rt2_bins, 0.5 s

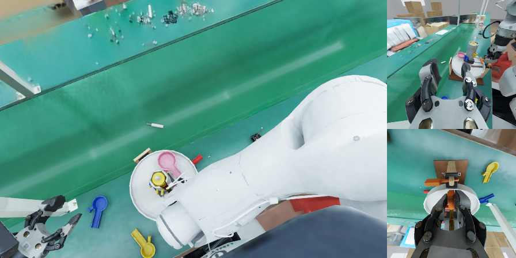R 212 25 191, 0 1 -100, -25 97 1, 16. L 346 270 331, 43 -90 -9, -90 -43 0, 50. Camera 216 4 910, 29 -14 -95, -44 -90 0

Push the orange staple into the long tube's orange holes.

0 138 131 127 128 125 128 255 128 128 128 128 128 128 146
